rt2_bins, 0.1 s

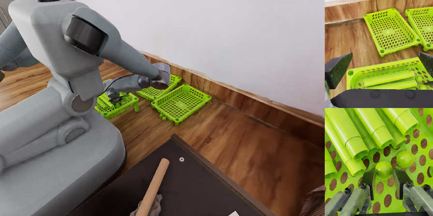R 243 143 90, 28 41 -87, 82 -57 -1, 28. L 304 325 381, 79 -23 -57, -28 -96 -1, 101. Camera -249 -723 866, 58 49 -66, 64 -77 0

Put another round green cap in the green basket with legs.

0 128 128 126 128 128 128 255 128 128 128 128 128 128 0
